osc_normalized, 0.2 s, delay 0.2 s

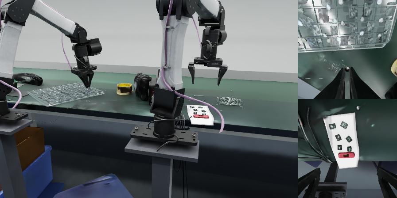R 269 -422 136, -1 1 -100, 1 -100 -1, 89. L 334 133 68, 9 -6 -99, 85 -52 11, 6. Camera -577 -409 337, 92 23 -32, 25 -97 0

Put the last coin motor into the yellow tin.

[0.000, 0.000, 0.000, 0.000, 0.000, 0.000, -1.00, 0.133, -0.127, 0.006, -0.046, -0.065, 0.004, 1.00]
